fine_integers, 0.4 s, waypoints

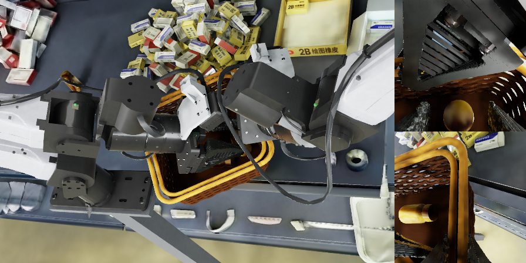R 116 30 73, 47 62 -63, 40 -79 -47, 13. L 74 53 70, 26 -73 -63, -94 -34 1, 48. Camera -255 -194 699, 44 40 -81, 17 -92 -36
11591,3010,7331,-23715,-3152,-7970,1332,7424,5285,6991,20131,-14075,9572,4846

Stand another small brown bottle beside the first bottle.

11599,3019,7350,-23665,-3193,-7895,0,7424,5285,6391,19830,-14184,9644,4932
